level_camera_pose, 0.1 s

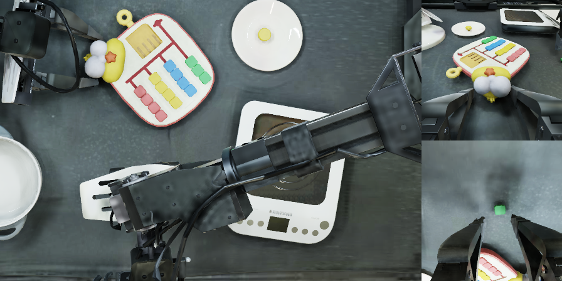R 13 856 -55, 2 100 1, -100 2 -9, 31. L -60 866 105, 88 45 -14, -14 -4 -99, 50. Camera 884, 11 99 0, 99 -11 0
R503714236502600501400502491031 L485716276588545486486496401050

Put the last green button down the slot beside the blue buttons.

R503715235501600501400501490031 L485717276588545486486496401014
